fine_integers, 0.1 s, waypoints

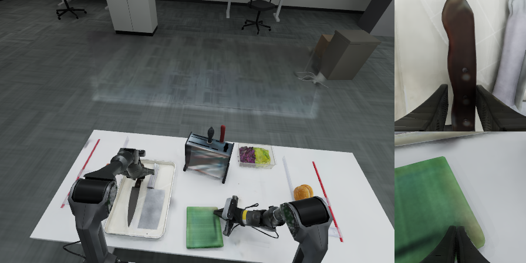R 241 -71 36, 26 78 -56, 95 -30 1, 0. L 369 302 55, 9 3 -100, 9 -100 -2, 26. Camera -57 24 897, 66 2 -75, 6 -100 3
24147,-7051,3562,-19187,-14138,-10244,0,36879,30187,5529,-31071,-1363,-1401,2644

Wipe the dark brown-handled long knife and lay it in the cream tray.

23697,-7235,2914,-19403,-14376,-9830,0,37059,29978,1973,-31195,51,-1870,0
